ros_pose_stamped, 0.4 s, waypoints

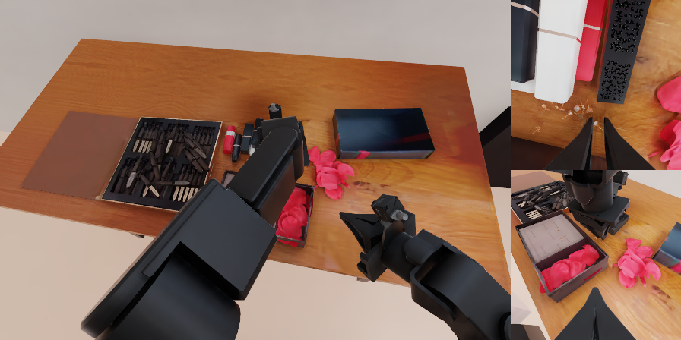R 486 -37 102, 59 65 -48, 74 -67 0, 0. L 619 85 18, 18 -1 -98, 24 -97 6, 12. Camera 326 63 557, 45 13 -88, 15 -99 -7
right_pose: {position: {x: 0.4861, y: -0.0371, z: 0.1023}, orientation: {x: -0.787, y: -0.350, z: -0.465, w: 0.204}}
right_gripper: {position: 0.0000}
left_pose: {position: {x: 0.6188, y: 0.0852, z: 0.0180}, orientation: {x: 0.988, y: 0.122, z: 0.090, w: 0.017}}
left_gripper: {position: 0.0117}

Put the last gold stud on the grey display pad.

right_pose: {position: {x: 0.4860, y: -0.0371, z: 0.1021}, orientation: {x: -0.788, y: -0.350, z: -0.465, w: 0.204}}
left_pose: {position: {x: 0.6178, y: 0.0867, z: 0.0124}, orientation: {x: 0.988, y: 0.123, z: 0.089, w: 0.019}}
left_gripper: {position: 0.0118}
